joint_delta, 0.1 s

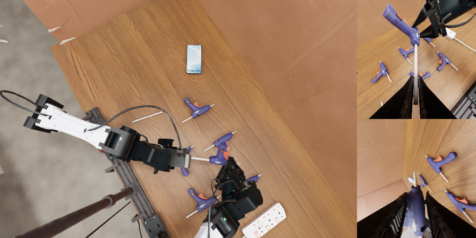R joints 7 85 61 -25 -34 75, 382 -114 201, 52 61 -60, -56 -29 -78, 31. L joints -53 71 65 -40 -11 -8, 245 -6 247, 57 -43 -71, -62 -78 -3, 6. Camera 218 -18 999, 11 17 -98, 85 -52 1

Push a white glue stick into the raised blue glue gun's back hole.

R500499500500500501469 L513505494515512507497
